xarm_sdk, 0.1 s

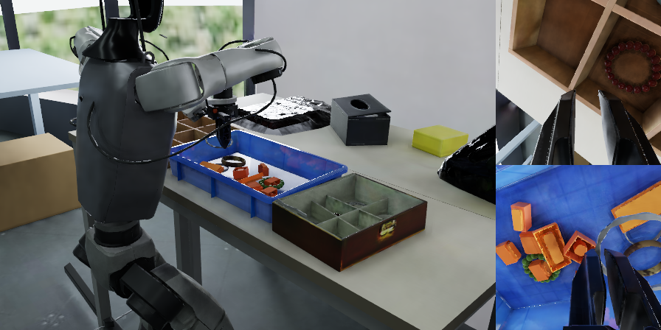R 234 27 94, -1 -5 -100, 24 97 -5, 5. L 290 430 95, 42 12 -90, -81 -40 -43, 16. Camera -386 -800 454, 59 71 -37, 77 -64 0
right.set_servo_cartesian([233.8, 27.1, 93.6, -177.0, 0.1, 165.9])
right.set_gripper_position(48)
left.set_servo_cartesian([289.6, 430.2, 94.7, -154.7, -4.2, -65.5])
left.set_gripper_position(170)

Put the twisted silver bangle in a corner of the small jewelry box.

right.set_servo_cartesian([232.2, 27.1, 98.8, -177.0, -0.4, 165.8])
right.set_gripper_position(0)
left.set_servo_cartesian([282.8, 435.8, 97.9, -155.2, -2.9, -64.9])
left.set_gripper_position(165)
